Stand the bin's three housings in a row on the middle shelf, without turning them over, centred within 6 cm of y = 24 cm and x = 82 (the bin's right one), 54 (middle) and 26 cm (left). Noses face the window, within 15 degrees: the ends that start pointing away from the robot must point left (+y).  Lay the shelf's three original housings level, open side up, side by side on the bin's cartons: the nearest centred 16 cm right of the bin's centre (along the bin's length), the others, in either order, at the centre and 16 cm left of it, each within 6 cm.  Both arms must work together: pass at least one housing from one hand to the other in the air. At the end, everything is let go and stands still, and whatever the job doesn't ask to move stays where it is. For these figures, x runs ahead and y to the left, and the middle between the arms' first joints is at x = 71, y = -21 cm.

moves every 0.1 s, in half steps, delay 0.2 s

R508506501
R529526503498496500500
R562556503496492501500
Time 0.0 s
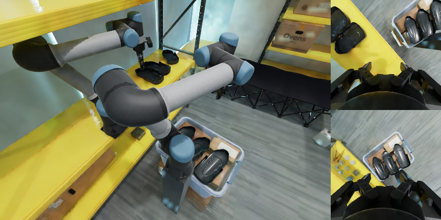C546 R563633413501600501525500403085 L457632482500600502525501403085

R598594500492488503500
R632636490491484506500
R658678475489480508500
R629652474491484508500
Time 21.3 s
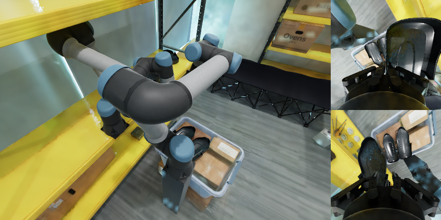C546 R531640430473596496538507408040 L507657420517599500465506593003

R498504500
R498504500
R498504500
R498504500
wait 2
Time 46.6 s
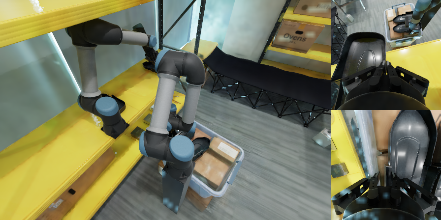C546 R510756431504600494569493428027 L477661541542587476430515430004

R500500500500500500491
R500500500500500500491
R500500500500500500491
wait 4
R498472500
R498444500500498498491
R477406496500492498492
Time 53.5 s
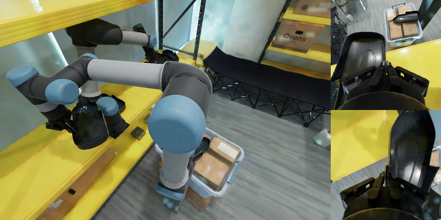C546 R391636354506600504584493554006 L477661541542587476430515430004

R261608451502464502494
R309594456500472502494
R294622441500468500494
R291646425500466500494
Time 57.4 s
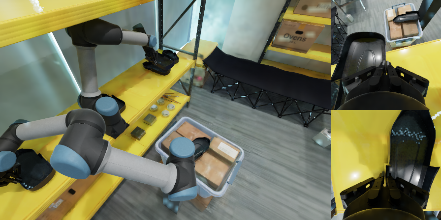C546 R310700322501600506550494586006 L477661541542587476430515430004

R501504504
R503506504
R503508504
R503506504
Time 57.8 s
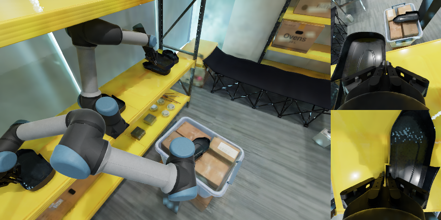C546 R310700322500600506550495586006 L477661541542587476430515430004

R503508504
R503508504
R503510504
R503512504
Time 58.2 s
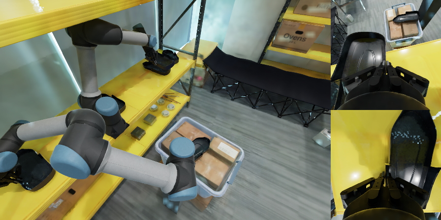C546 R310701322500600506550495586005 L477661541542587476430515430004

R503512504
R503514504
R503514504
R500500500
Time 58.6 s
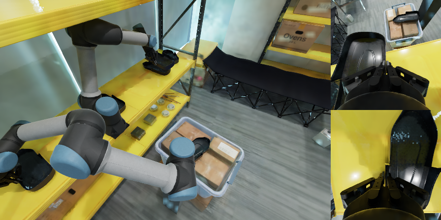C546 R310701322500600506550495586005 L477661541542587476430515430004

R500500500
hold
hold
hold
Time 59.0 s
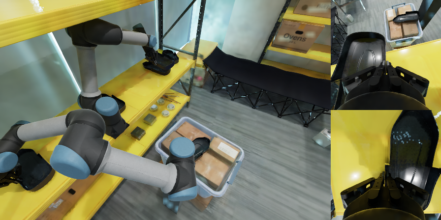C546 R310701322500600506550495586004 L477661541542587476430515430004

hold
hold
R500502500500500502536
R500502500500500502536
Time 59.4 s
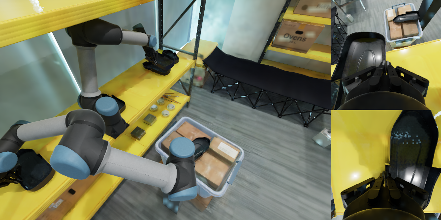C546 R310701322500600506550495586004 L477661541542587476430515430004

R500500500500500502536
R500500500500500500536
R500498500500500500532
R500496500500500500517
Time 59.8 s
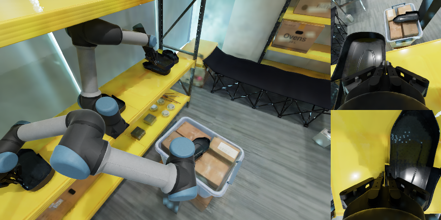C546 R310702322500600506550495586015 L477661541542587476430515430004

R500496500
R500496500
R500496500
hold
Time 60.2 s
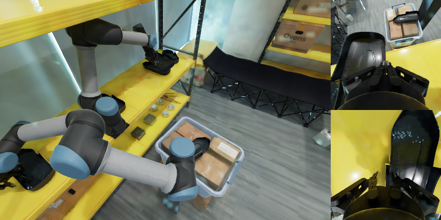C546 R310702322500600506550495586040 L477661541542587476430515430004

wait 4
R500480500
R500460500
R511432502
R523410502
R547402503500502500500
R570404503
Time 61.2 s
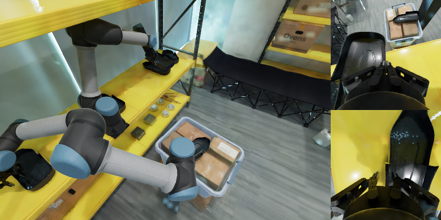C546 R310697322500600506550495586040 L477661541542587476430515430004

R562430503
R547454503
R529476503
R515490503
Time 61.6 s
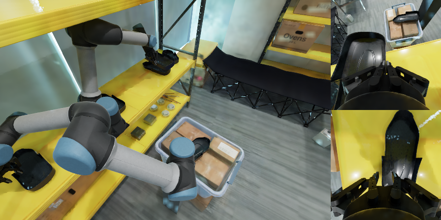C546 R316686322500600506551495586040 L477661541542587476430515430004

R507498503
R505502503
R503504504
R500504502
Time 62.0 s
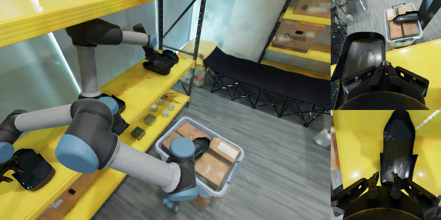C546 R319683322500600506551495586040 L477661541542587476430515430004

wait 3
R503498508500504500500
R515490528500510500500
R538476560500522500500
R567458595500534498500
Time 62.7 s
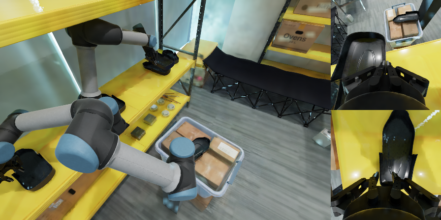C546 R319684323500600506551495586040 L477661541542587476430515430004

R600442632500548498500
R638430662499562496500
R676424681499574496500
R647440644497560496500
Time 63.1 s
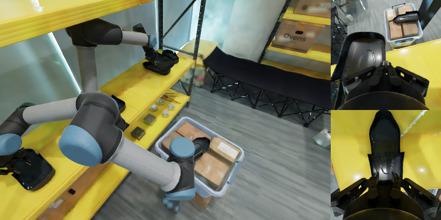C546 R324681331501600506559495580040 L477661541542587476430515430004

R675442644497566496500
R704448643497574496500
R669460611499560496500
R704464613499570496500
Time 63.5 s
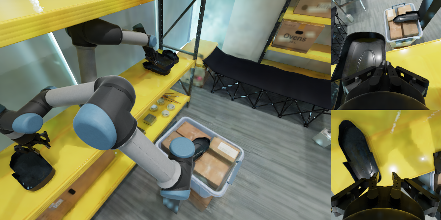C546 R345672353505600504581494558040 L477661541542587476430515430004

R735474603499578496500
R693482578499564496500
R723490571499574496500
R742502555499580494500
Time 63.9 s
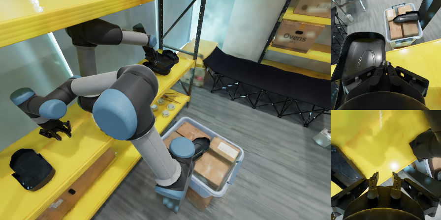C546 R369667367507600502594492533040 L477661541542587476430515430004

R768516540499588494500
R716518525499570494500
R719530508499572494500
R712542491499570494500
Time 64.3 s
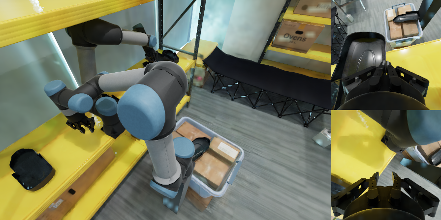C546 R397666375510600499600490501040 L477661541542587476430515430004

R711552477499572494500
R701560467499572494500
R676562461499566494500
R643556461499554496500
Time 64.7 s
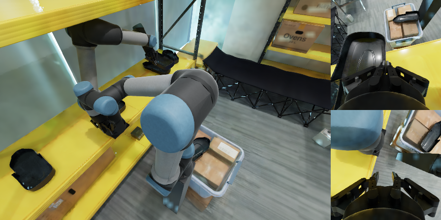C546 R423671375511599496595488472040 L477661541542587476430515430004

R602544469499540496500
R565530478500526498500
R536518487500514498500
R519510492500508500500
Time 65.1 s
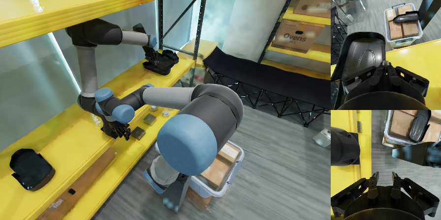C546 R441677371512599493585486450040 L477661541542587476430515430004

R509504496
R504502497
hold
hold
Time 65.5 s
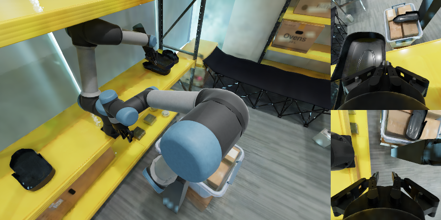C546 R445679370512599492583486446040 L477661541542587476430515430004

R501504506
R504516524
R510534553500502500500
R520556588500504500500
R537578623500506502500
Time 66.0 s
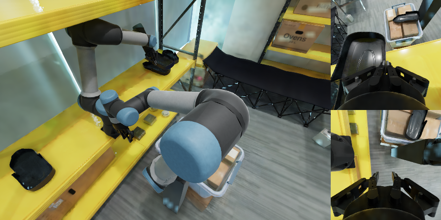C546 R445679371511599492583486445040 L477661541542587476430515430004

R559600652500508502500
R587618671500510502500
R619632681502512502500
R601606640502510500500
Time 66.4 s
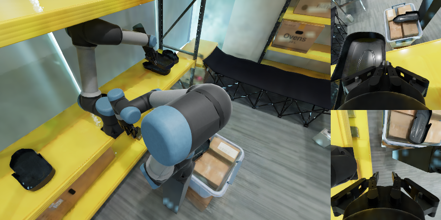C546 R449688384510599492581487443040 L477661541542587476430515430004

R629612635502510500500
R655618624500512500500
R691630617500512500500
R659604589500510500500
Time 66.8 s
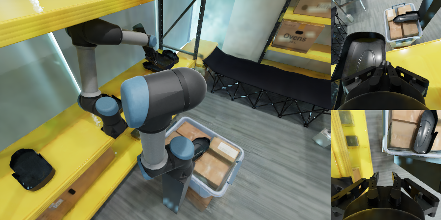C546 R461702403509599492579488439040 L477661541542587476430515430004

R678608571500510500500
R692606548500512498500
R711610528500514498500
R722608504500514498500
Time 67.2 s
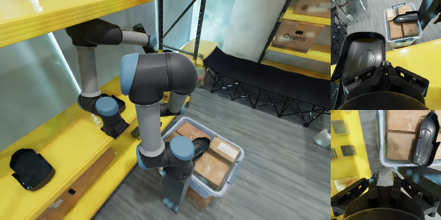C546 R479714415509599492576488436040 L477661541542587476430515430004

R718600478498514498500
R701586457498514498500
R679572443495512497500
R651558435495512497500
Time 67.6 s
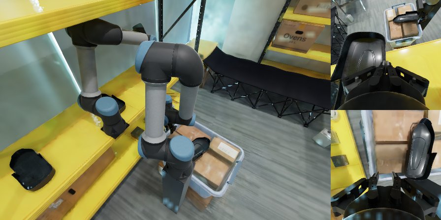C546 R508728418509599492571488431040 L477661541542587476430515430004

R623546437496510499500
R595534444498508498500
R567524455498506498500
R541514470
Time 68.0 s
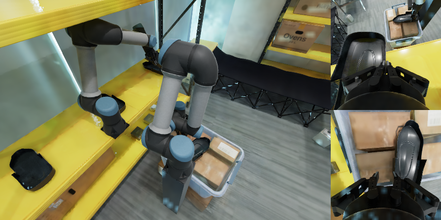C546 R527736411509599490568486428040 L477661541542587476430515430004

R523508481
R510504490
R505504495
R502502498
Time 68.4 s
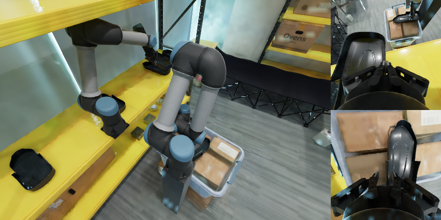C546 R533738407510599489566486426040 L477661541542587476430515430004

hold
hold
hold
hold
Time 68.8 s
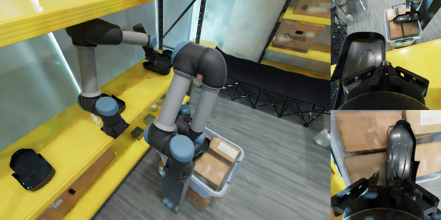C546 R534738407510599489566485426040 L477661541542587476430515430004

R502510502
R506532501496500503500
R510562500493498505500
R511590496489498508500
R511604492487498508500
R508594490489498508500
R507570493493500505500
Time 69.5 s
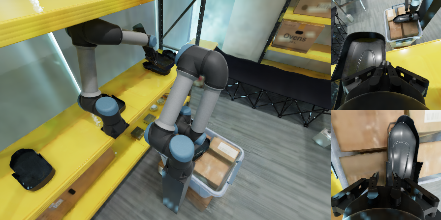C546 R534744406508599486567484427040 L477661541542587476430515430004

R503544495
R504524497
R502510500
R502504502
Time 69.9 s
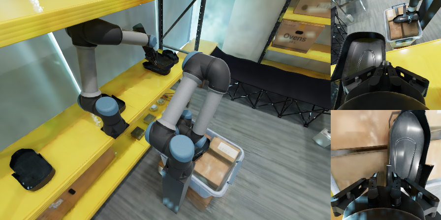C546 R535753405505598482567484428040 L477661541542587476430515430004

hold
hold
hold
hold
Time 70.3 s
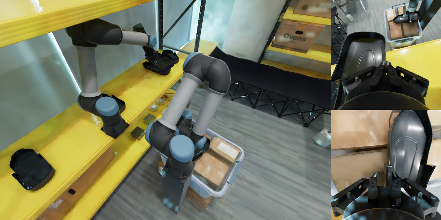C546 R535754405505598482567484428040 L477661541542587476430515430004

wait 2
R500500500500500500460
R500500500500500500460
R500500500500500500460
hold
R500500500500500500467
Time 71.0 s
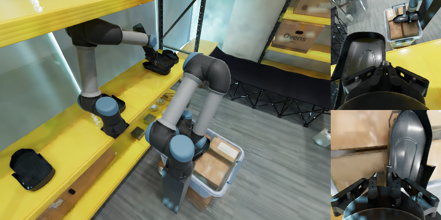C546 R535754405505598482567484428036 L477661541542587476430515430004

R500500500500500500481
R500500500500500500494
hold
hold
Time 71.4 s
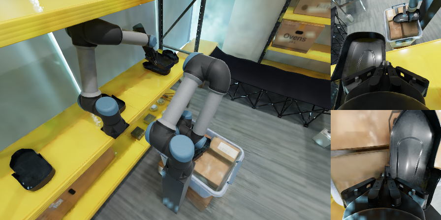C546 R535754405505598482567484428003 L477661541542587476430515430004

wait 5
R498472502
R497444507
R478404512500490500497
R456372516500480500497
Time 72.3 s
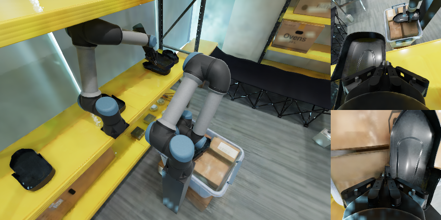C546 R535754405505598482567484428003 L477661541542587476430515430004

R426358518500466500497
R402352520500454500497
R415388514500462500497
R404390508500456500497
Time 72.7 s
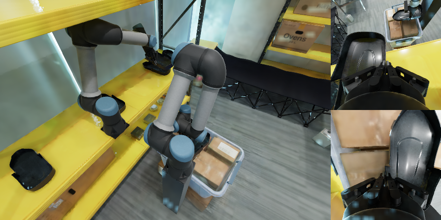C546 R532740408506598483572484433003 L477661541542587476430515430004

R395390505500454500497
R382380499500448500497
R373372497500442500497
R399398494500454500497
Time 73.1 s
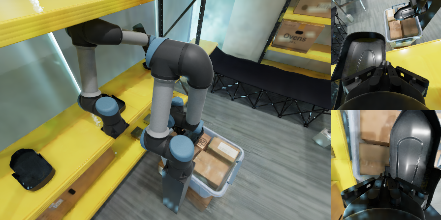C546 R520726410509598485583484447003 L477661541542587476430515430004

R398396488500452502497
R395392483500450502497
R386382476500446502497
R376370468500442502497
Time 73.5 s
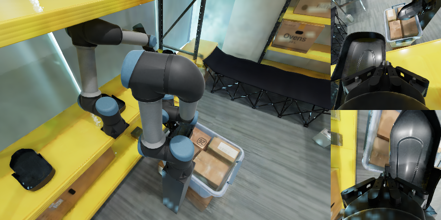C546 R507713409512598487592484465003 L477661541542587476430515430004

R403398473500454500497
R402394465500454500497
R401392459500452500497
R395380448500446500497
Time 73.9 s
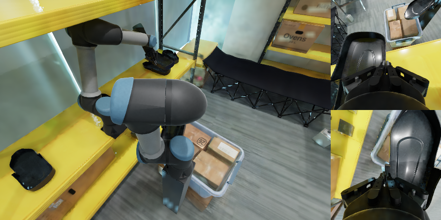C546 R494699407514598490598485486003 L477661541542587476430515430004

R387370440500442500497
R413398449500454500497
R414396443500454500497
R415392436500452502497
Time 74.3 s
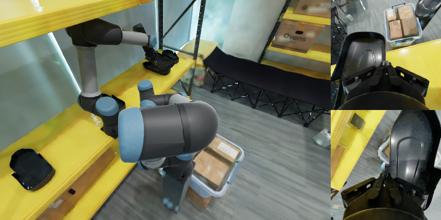C546 R483687402516598493599485503003 L477661541542587476430515430004

R409382423500448502497
R405372414500442502497
R426398430500454500497
R431396421500454500497
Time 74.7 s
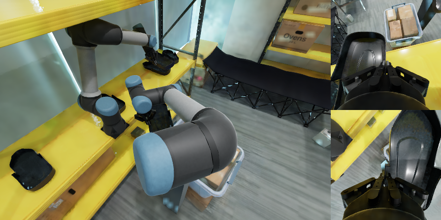C546 R471673394517599496596485525003 L477661541542587476430515430004

R432392417500452500497
R429382403500448500497
R429372393500442502497
R446398414500454502497
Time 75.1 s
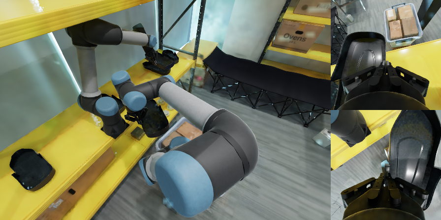C546 R462660385517599500589485544003 L477661541542587476430515430004

R450396408500454502497
R454392403500452502497
R455382388502448500497
R457372378502444500497
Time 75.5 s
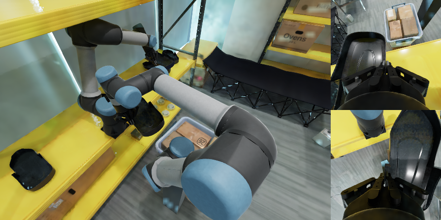C546 R454647374516599503578486561003 L477661541542587476430515430004

R468400402500456500497
R475398399500454500497
R478396394500452500497
R482384381500448500497
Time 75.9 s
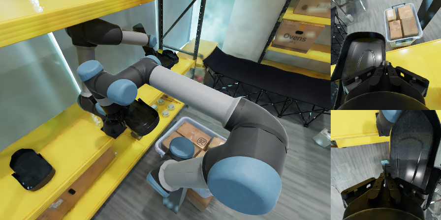C546 R449633361515599507563485576003 L477661541542587476430515430004

R486374370500442500497
R491402398500456500497
R497430427500468500497
R498460458500482500497
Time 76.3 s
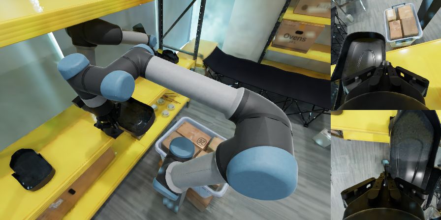C546 R447620347513599510546485587003 L477661541542587476430515430004

R500480480500490500497
R500490490
R501496496
hold
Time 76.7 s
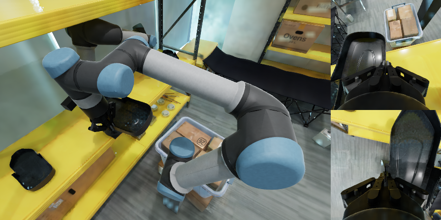C546 R446613341511599511538485592003 L477661541542587476430515430004

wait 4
R491502504
R463508511498502502497
R425518522
R376530535495506505497
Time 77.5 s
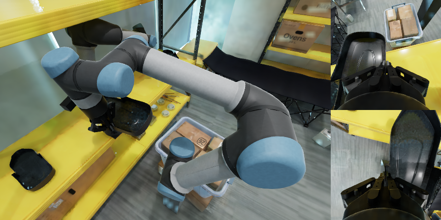C546 R446613340512599511536485592003 L477661541542587476430515430004

R326548550493508507497
R282570565491510508497
R246598580490510510497
R296584564493508507497
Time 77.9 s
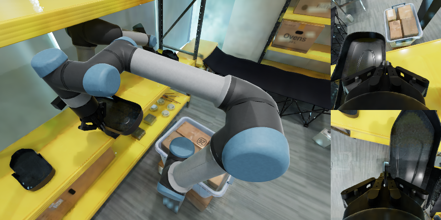C546 R434616344510599509538488592003 L477661541542587476430515430004

R280610573491508508497
R269638581492510510497
R315618567493508507497
R297650576492510510497
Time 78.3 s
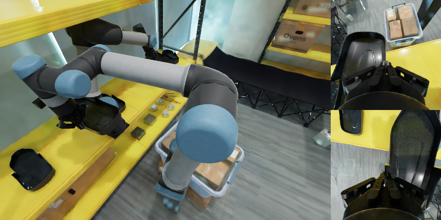C546 R406627352507600505541492591003 L477661541542587476430515430004

R291678581492510510497
R333648565491508508497
R326676573491508508497
R331698574491510508497
